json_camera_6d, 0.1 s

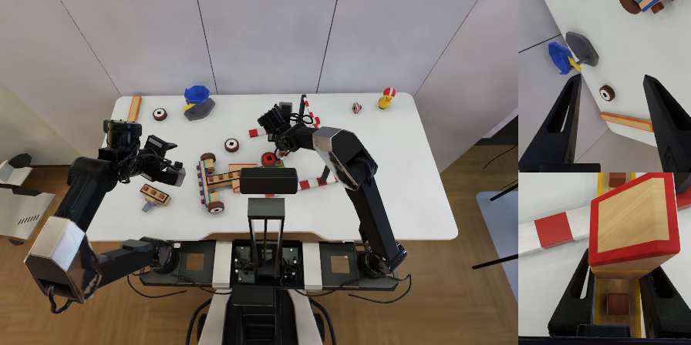R 89 -146 997, 8 -29 95, 100 6 -7, 31. L -240 -49 761, 32 -20 93, -40 86 32, 48. Camera 859, -2 -47 -88
{"right": {"position": [0.089, -0.146, 0.997], "rotation": [0.035, -0.955, -0.293, 0.996, 0.058, -0.070], "gripper": 0.031}, "left": {"position": [-0.240, -0.049, 0.761], "rotation": [0.860, 0.472, -0.193, -0.399, 0.859, 0.321], "gripper": 0.048}}

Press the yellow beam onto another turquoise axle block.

{"right": {"position": [0.090, -0.151, 0.988], "rotation": [0.035, -0.953, -0.301, 0.996, 0.059, -0.068], "gripper": 0.000}, "left": {"position": [-0.240, -0.049, 0.761], "rotation": [0.861, 0.471, -0.194, -0.398, 0.860, 0.319], "gripper": 0.049}}
